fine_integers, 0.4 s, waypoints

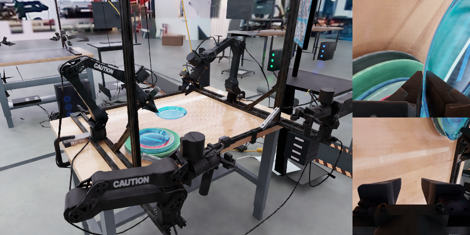R -1 -57 157, 0 65 -76, -1 76 65, 34. L -83 183 124, -50 -50 -71, -49 -51 71, 3. Camera -1100 775 611, 75 -53 -41, -57 -82 0
-85,-5678,15738,97,-29425,-10965,3432,-8313,18281,12409,22140,-9066,-3895,287

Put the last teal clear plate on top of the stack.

-89,-5683,15738,121,-29424,-10969,3538,-11182,26139,10413,20702,-13322,-5362,0
